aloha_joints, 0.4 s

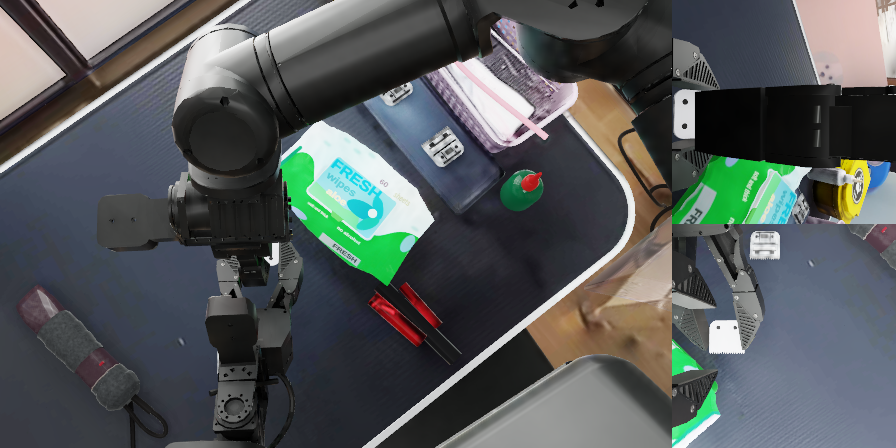R joints -95 -9 105 -84 -139 66 -42, 361 40 125, 1 0 -100, 87 -49 1, 59. L joints 25 21 -20 -136 6 45 -2, 360 42 60, 71 -42 -57, -51 -86 0, 45. Camera 196 35 960, 15 -10 -98, -54 -84 0
[0.434, 0.366, -0.342, -2.373, 0.109, 0.788, -0.028, 0.42, -1.656, -0.149, 1.837, -1.471, -2.421, 1.147, -0.740, 0.55]

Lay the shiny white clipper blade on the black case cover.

[0.412, 0.360, -0.331, -2.497, 0.129, 0.934, -0.023, 0.35, -1.653, -0.148, 1.834, -1.467, -2.425, 1.149, -0.742, 0.55]
